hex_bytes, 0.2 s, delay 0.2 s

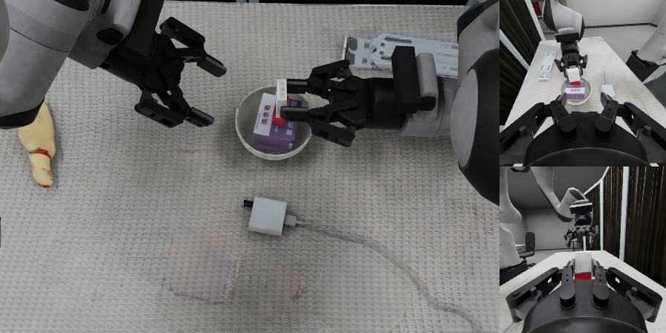R 62 739 411, -100 -6 2, 2 5 100, 33. L -53 705 401, 77 62 -16, -20 0 -98, 70. Camera 859, 0 92 38, 100 0 0

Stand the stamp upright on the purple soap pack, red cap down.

8028027FA800800800FFF8008008008008008002D0
